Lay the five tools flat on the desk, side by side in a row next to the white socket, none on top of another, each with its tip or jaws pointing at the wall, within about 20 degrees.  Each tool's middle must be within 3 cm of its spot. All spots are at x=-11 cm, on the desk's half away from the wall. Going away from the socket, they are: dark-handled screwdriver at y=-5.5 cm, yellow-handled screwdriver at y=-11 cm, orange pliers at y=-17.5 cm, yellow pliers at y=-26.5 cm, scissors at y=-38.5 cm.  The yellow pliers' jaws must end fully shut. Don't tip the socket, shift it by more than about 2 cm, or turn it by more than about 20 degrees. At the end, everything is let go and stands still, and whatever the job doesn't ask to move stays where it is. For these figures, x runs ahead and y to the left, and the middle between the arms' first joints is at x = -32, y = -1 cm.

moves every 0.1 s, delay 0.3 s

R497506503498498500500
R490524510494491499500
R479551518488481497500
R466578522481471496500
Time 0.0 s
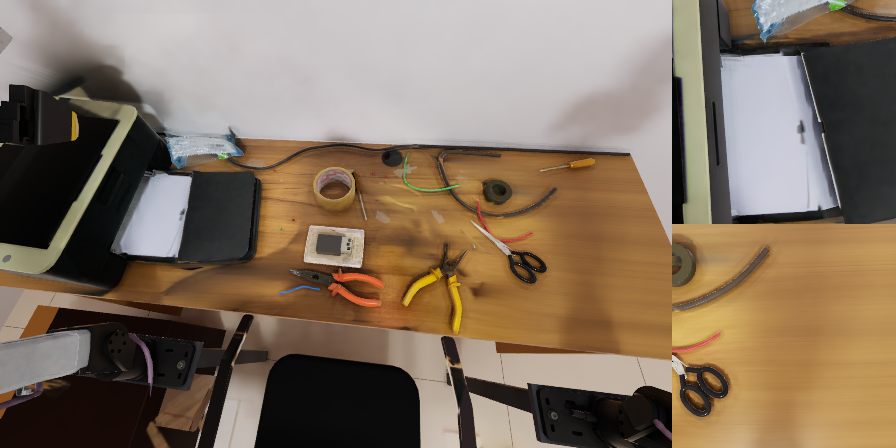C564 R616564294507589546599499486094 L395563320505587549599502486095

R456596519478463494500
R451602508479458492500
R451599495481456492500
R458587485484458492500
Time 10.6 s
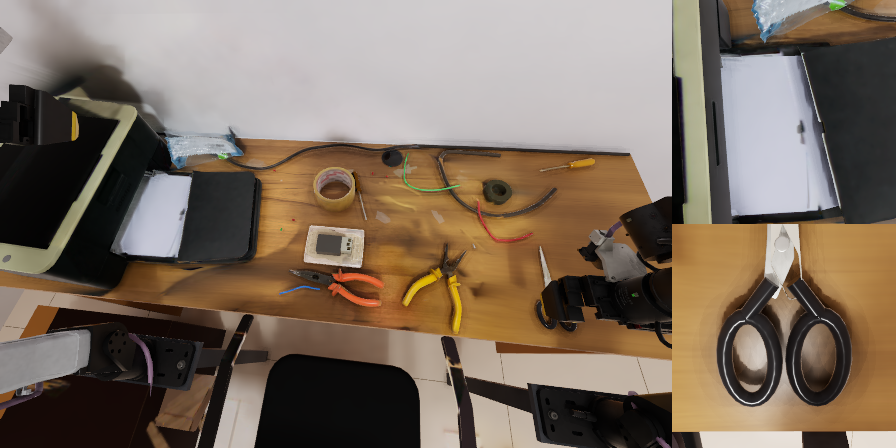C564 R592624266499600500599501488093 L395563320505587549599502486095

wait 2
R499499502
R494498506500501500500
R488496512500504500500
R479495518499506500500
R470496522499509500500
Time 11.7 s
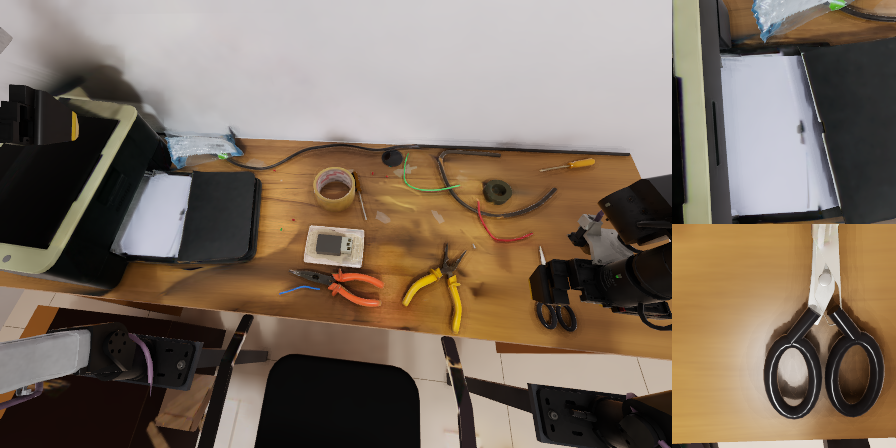C564 R586622272500600500599500484093 L395563320505587549599502486095

R438504517500520500500
R436507512500520501500
R438509506500519500500
R443511501500518500500
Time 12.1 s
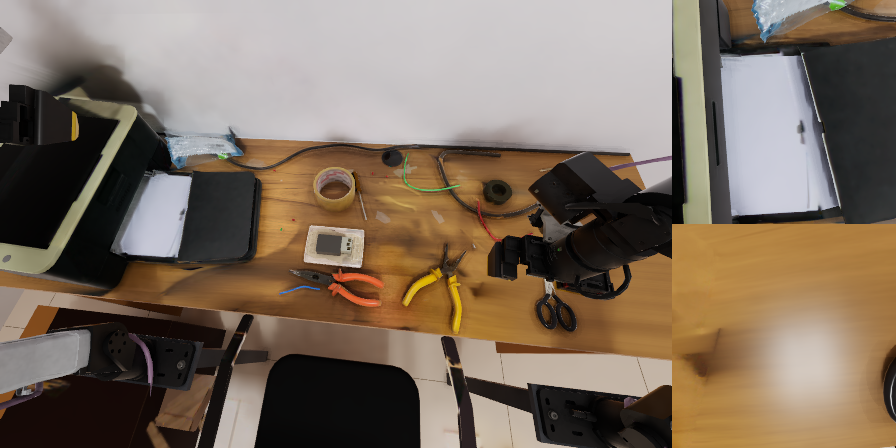C564 R569620280500600500596500473093 L395563320505587549599502486095

R450511498500516500500
R460511496500514500500
R474509496499511500500
R486508497499508500500
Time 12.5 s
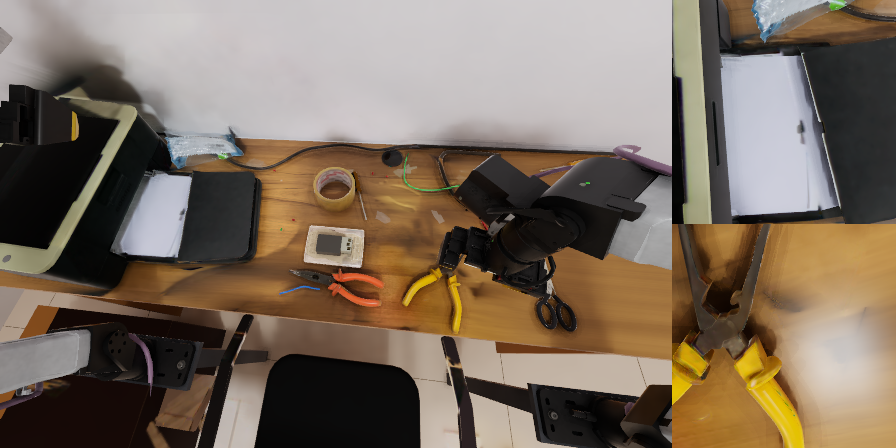C564 R549621283500600500592500460093 L395563320505587549599502486095

R493507498499505500500
R495507498
R496507498
R496507498
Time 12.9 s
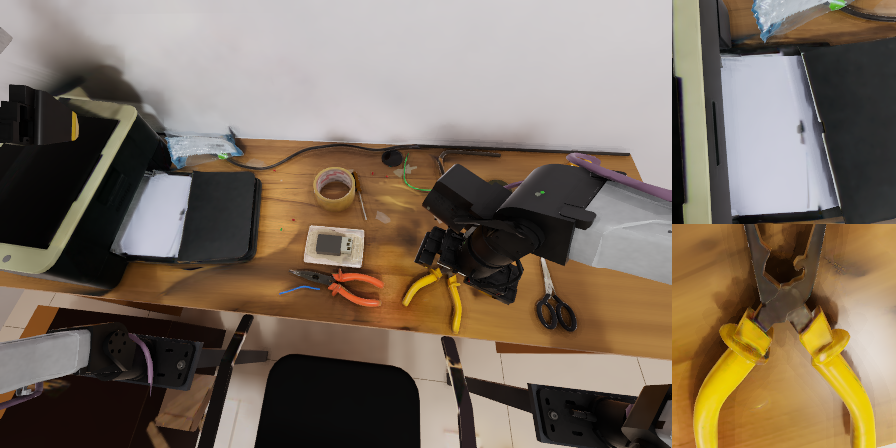C564 R542622282500600501588501452093 L395563320505587549599502486095

R496507498
R496506497
R497504497
R498502498
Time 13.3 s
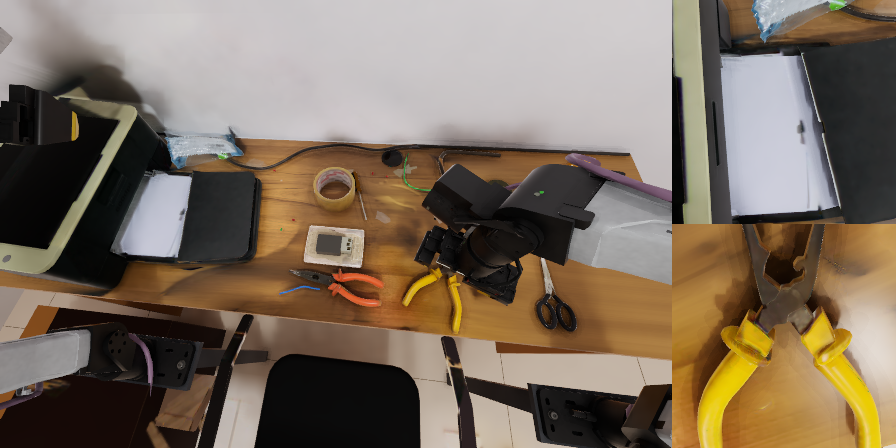C564 R542623282499600501587501450093 L395563320505587549599502486095

hold
hold
hold
R502516499
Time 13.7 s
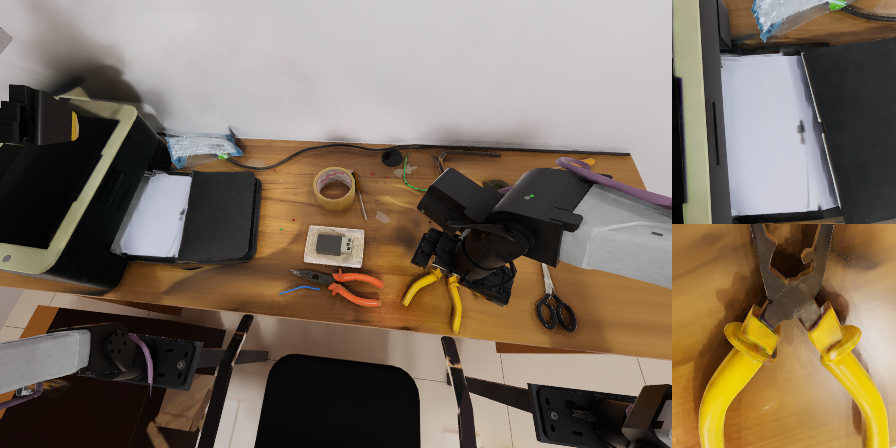C564 R541624282499600500587501450093 L395563320505587549599502486095

R503531498
R504531497
R503533498
R499530503
R498528503
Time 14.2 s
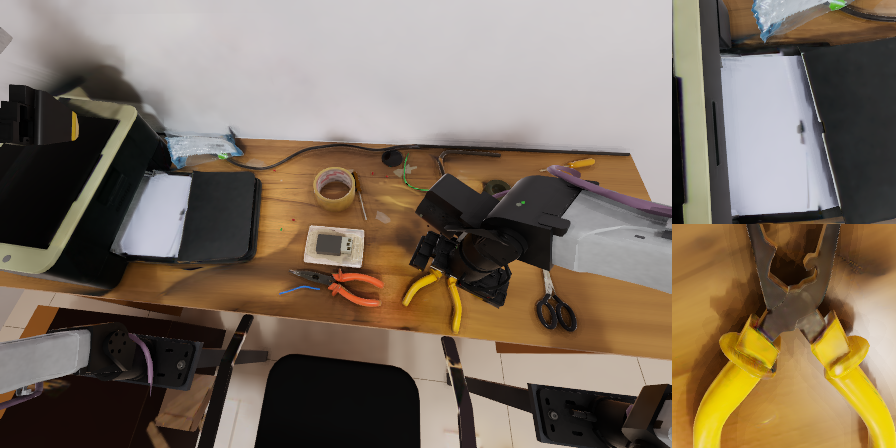C564 R541628281500600499587500450093 L395563320505587549599502486095

R500526502
R500517502
R500510501
R501504500
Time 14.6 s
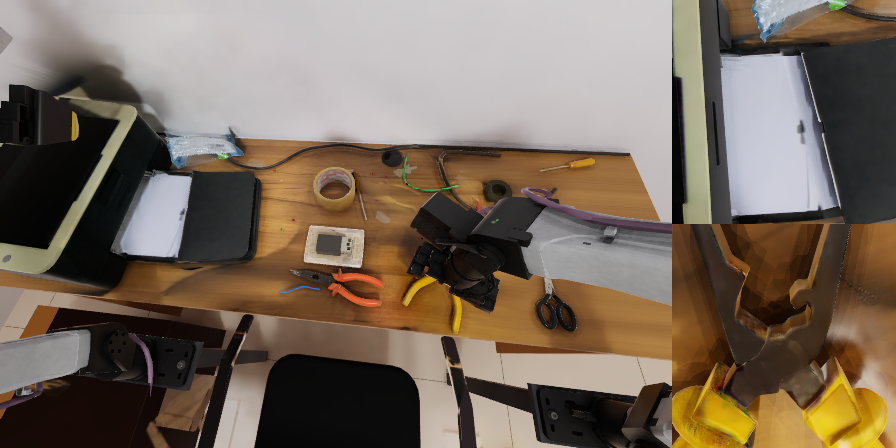C564 R541638281501600499587499450093 L395563320505587549599502486095

R503502499
R503502499500500499460
R503502499500500499460
R503502499500500499460
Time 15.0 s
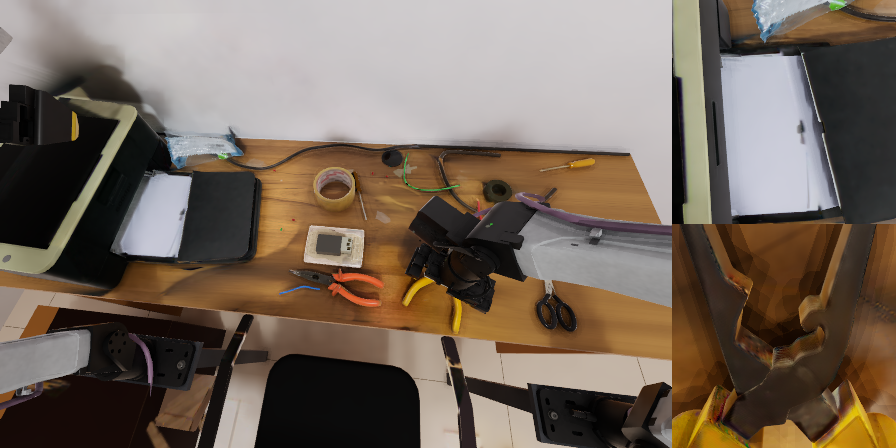C564 R541640281500600499587500450093 L395563320505587549599502486095

R503502499500500499460
R503502499500500499460
R503502499500500499460
R503502499500500499460
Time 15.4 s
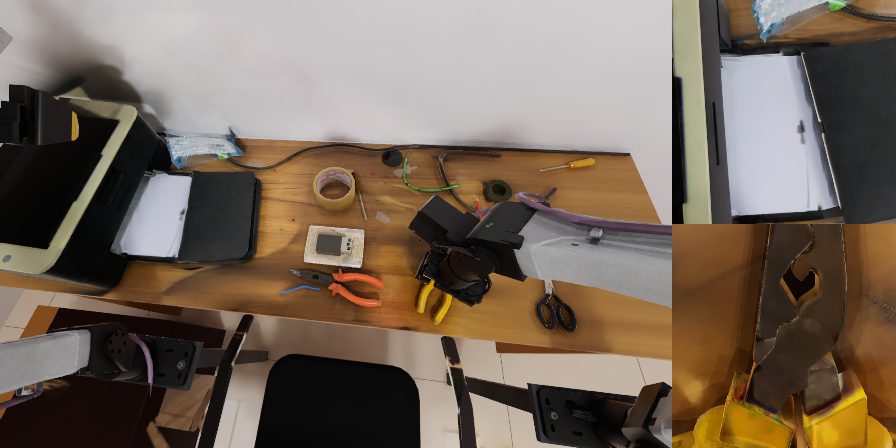C564 R541640282499600500587500450050 L395563320505587549599502486094

R503483499
R503465498
R503453499
R500444502
R498453504503500502490
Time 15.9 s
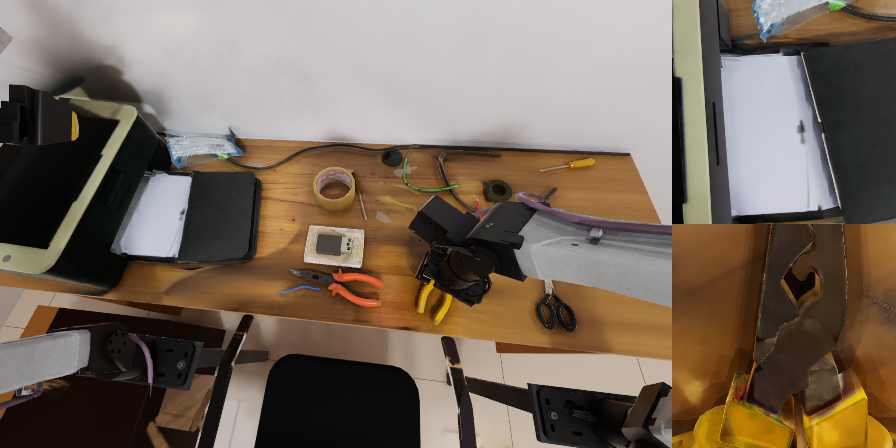C564 R541639281500600499587499450050 L395563320505587549599502486094

R500469501
R503482498
R503486499
R500486501
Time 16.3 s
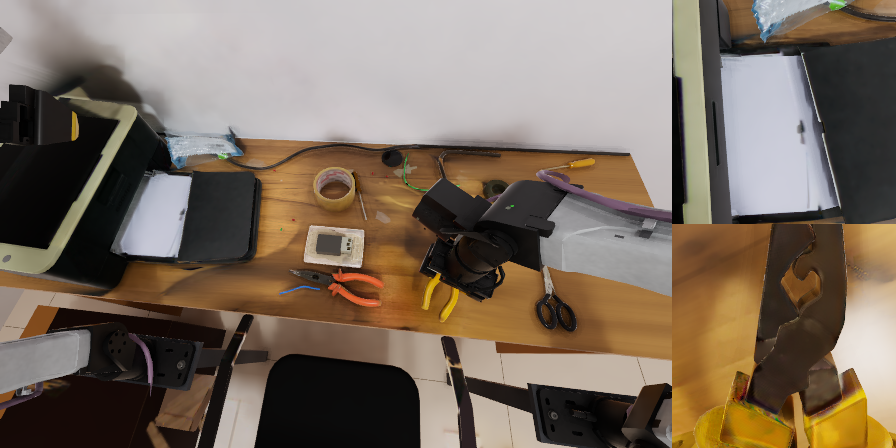C564 R540629282500600499587500450050 L395563320505587549599502486094

R499486502
R498486503
R498488504502500502490
R498492503
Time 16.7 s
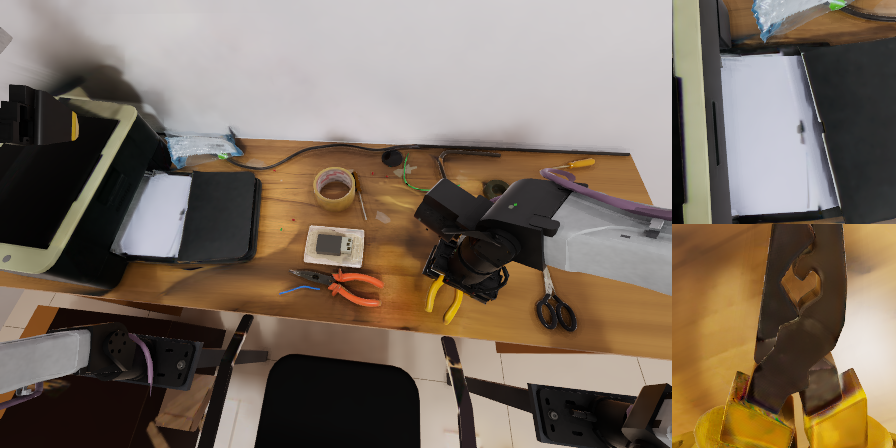C564 R542628280502600497587497450050 L395563320505587549599502486094

R500498501
hold
hold
hold
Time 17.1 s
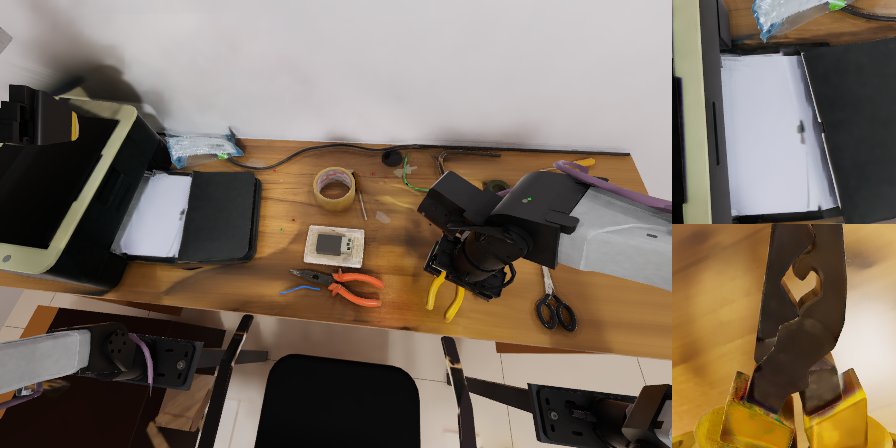C564 R541625281500600499587500450050 L395563320505587549599502486094

hold
R515501500500493500490
R530501499500487500490
R533502497500486500490
R538502497500483500490
R538504497500479500490
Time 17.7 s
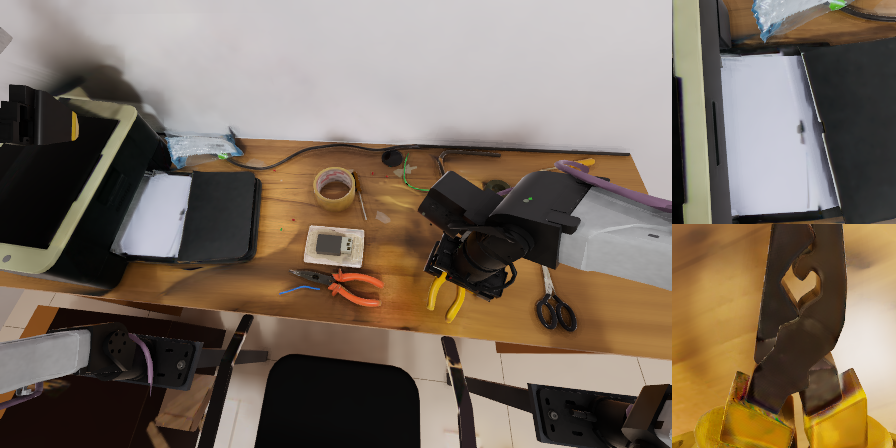C564 R542625281500600499588500453050 L395563320505587549599502486094

R533506497500480500490
R533512498500479500490
R532519499500476501490
R526519499500480501490
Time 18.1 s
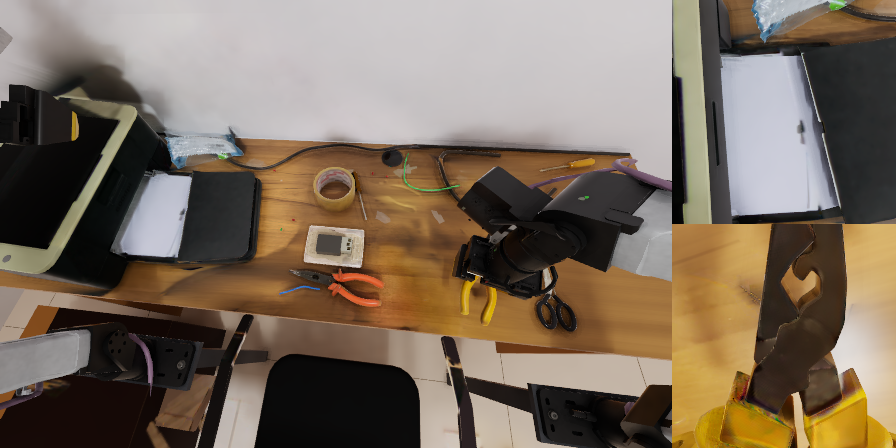C564 R555624280500600499594499465050 L395563320505587549599502486094

R514528500501486501490
R501535503502490502490
R497538504502494502490
R497537504501496502490
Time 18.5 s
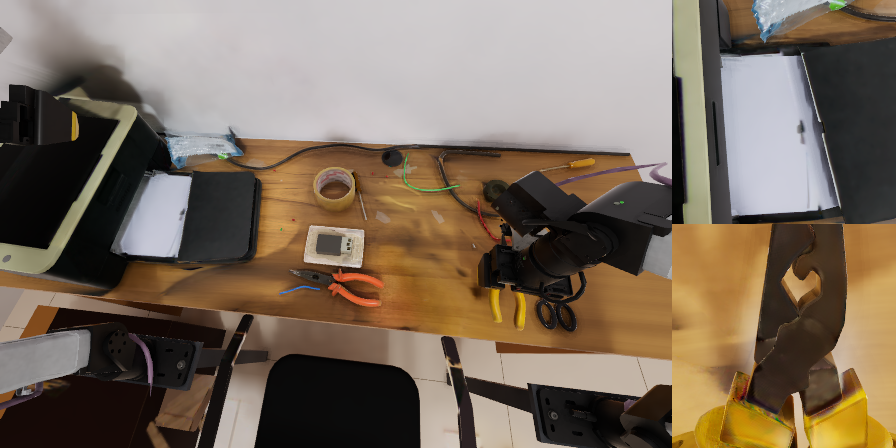C564 R566628279502600497598498480050 L395563320505587549599502486094

R497525503501497502490
R496514503
R496508502501498502515
R498507500500499501515
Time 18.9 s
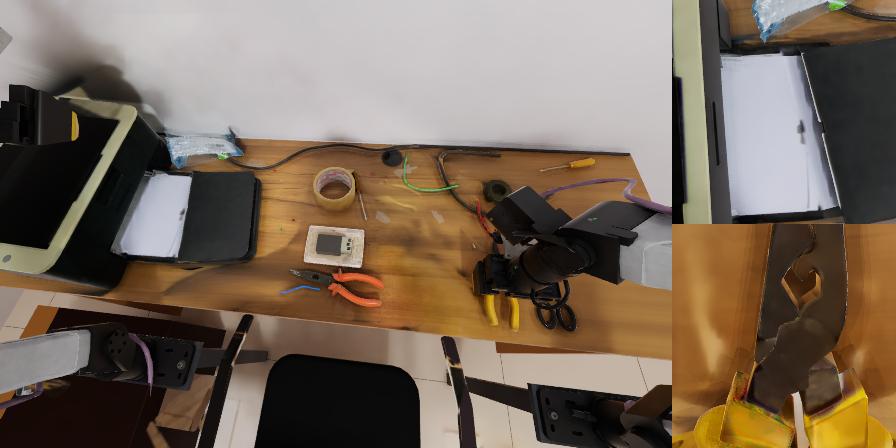C564 R566637279501600499599499486050 L395563320505587549599502486094

R499507499499499500514
R500507498
R500507497
R500507497
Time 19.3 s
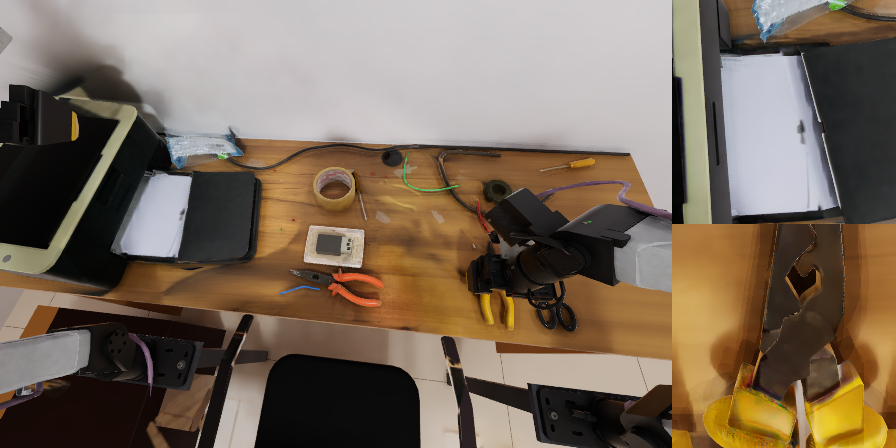C564 R566638280500600501599500487063 L395563320505587549599502486094

R501495497
R501482496
R500466497
R499451500
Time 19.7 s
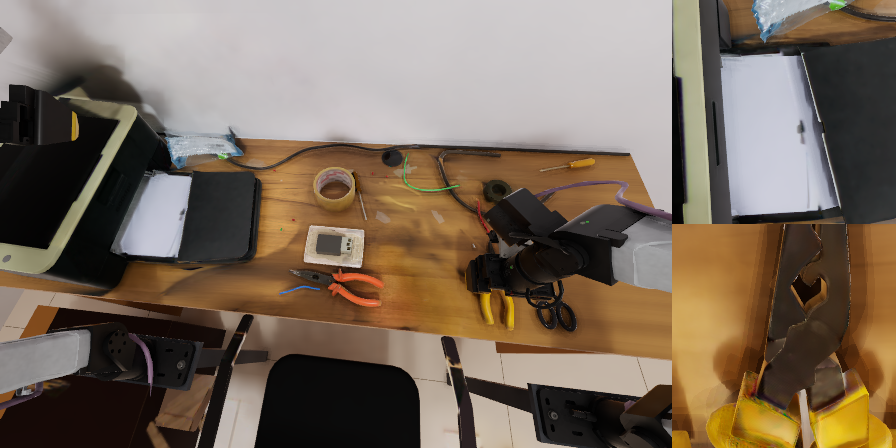C564 R566639280500600501599500487063 L395563320505587549599502486094

R499454500501500502514
R501466496499500501514
R503483491497500499508
R503491491496500499500
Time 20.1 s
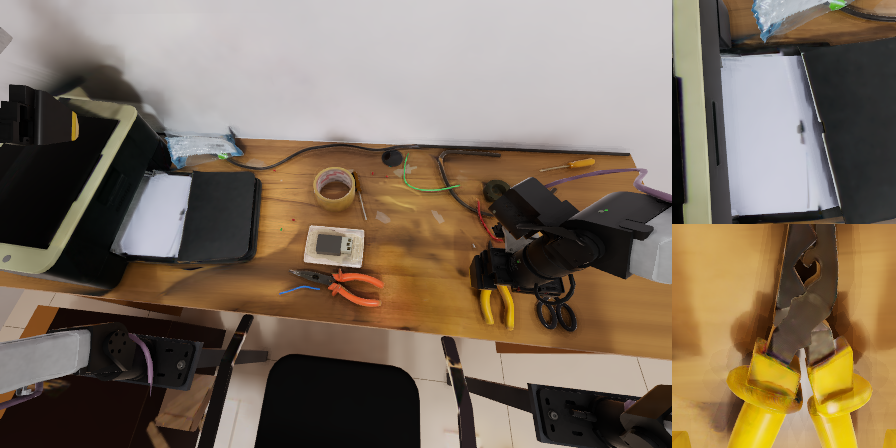C564 R565631281500600502599500487066 L395563320505587549599502486094

R501492496
R499492499
R498492500
R498493501
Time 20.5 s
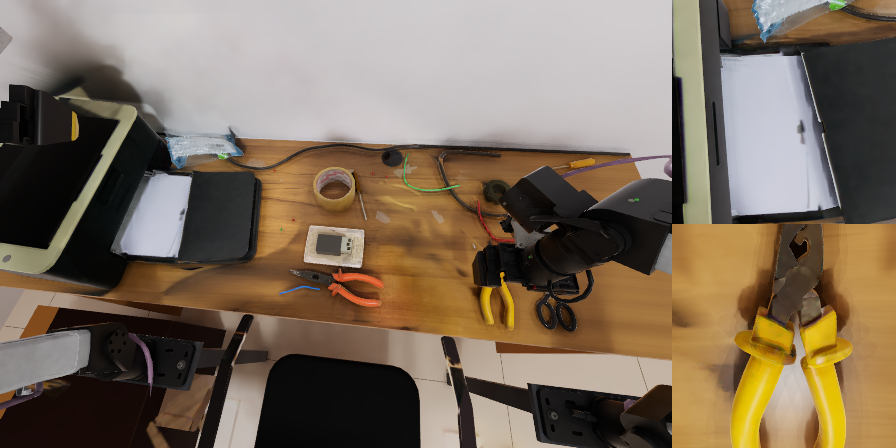C564 R566626280501600500599499487077 L395563320505587549599502486094

R498494500
R498495500
R499497499
R499497500
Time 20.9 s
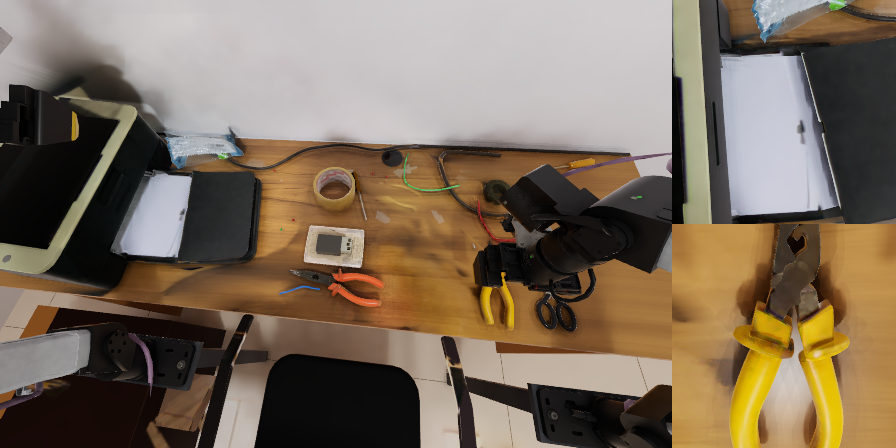C564 R566625280501600499599499487077 L395563320505587549599502486094

hold
hold
hold
hold
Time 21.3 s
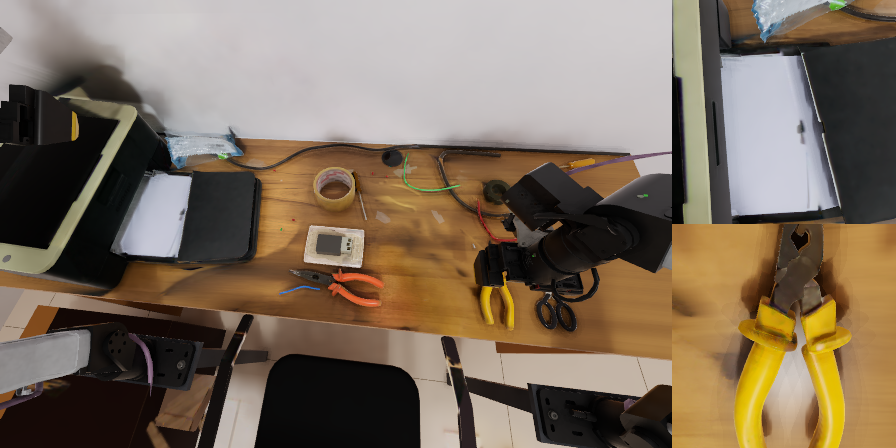C564 R566624279500600499599500487077 L395563320505587549599502486094

R497499502500497500500
R486497507500490500500
R471494512500478500500
R454495515499465499500
R440498513498454498500
R430501508498446498500
R423504502498441497500
